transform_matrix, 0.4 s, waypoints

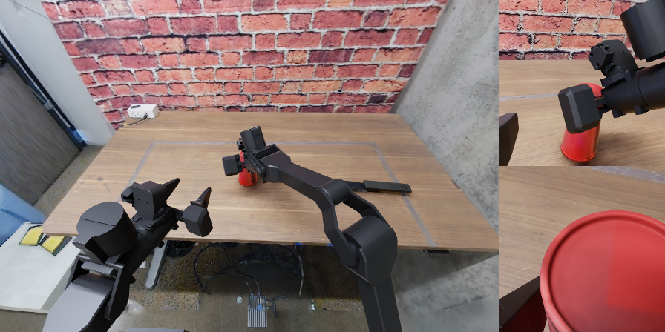R 540 41 115, 74 27 -62, 32 -95 -3, 54. L 300 156 264, 91 -39 -12, -37 -92 13, 86. Camera 17 12 637, 69 3 -73, 3 -100 -1
right matrix: 0.598 0.318 0.736 0.540 0.175 -0.948 0.267 0.041 0.782 -0.030 -0.623 0.115; gripper: 0.054
left matrix: 0.157 -0.373 0.914 0.300 0.073 -0.919 -0.388 0.156 0.985 0.128 -0.116 0.264; gripper: 0.086

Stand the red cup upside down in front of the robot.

right matrix: 0.595 0.326 0.735 0.540 0.196 -0.945 0.261 0.042 0.780 -0.011 -0.626 0.101; gripper: 0.049
left matrix: 0.110 -0.378 0.919 0.299 -0.012 -0.925 -0.379 0.162 0.994 0.031 -0.107 0.266
